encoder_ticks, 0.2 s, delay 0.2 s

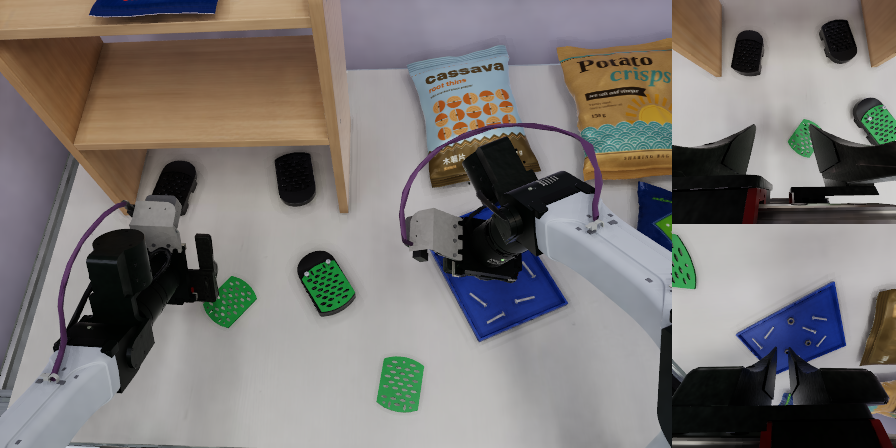R joints 24 101 70 -46 -14 -62, 314 -154 73, 11 30 -95, 99 -6 9, 17. L joints -3 67 26 5 0 0, 316 290 84, 81 -3 -59, -5 -100 -1, 83. Camera -14 -12 852, 46 9 -88, 4 -100 -8
2323,3198,2840,1525,1893,1345,17,2012,2812,2338,2108,2043,2051,83

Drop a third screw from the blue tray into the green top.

2312,3218,2826,1441,2043,1211,22,2012,2812,2338,2108,2043,2051,83
